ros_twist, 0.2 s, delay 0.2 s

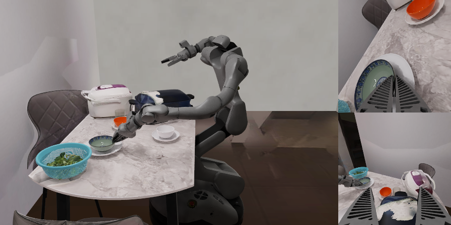R 264 -319 403, 94 3 -35, 2 -100 -2, 119. L 720 72 51, 46 -59 -66, -85 -7 -53, 4. Camera 964 1688 810, -32 -88 -34, -94 34 0

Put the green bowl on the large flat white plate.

right_twist: {linear: {x: 0.000, y: 0.000, z: 0.000}, angular: {x: 0.00, y: 0.00, z: 0.00}}
right_gripper: {position: 0.119}
left_twist: {linear: {x: 0.003, y: -0.001, z: 0.003}, angular: {x: 0.01, y: 0.01, z: 0.01}}
left_gripper: {position: 0.022}
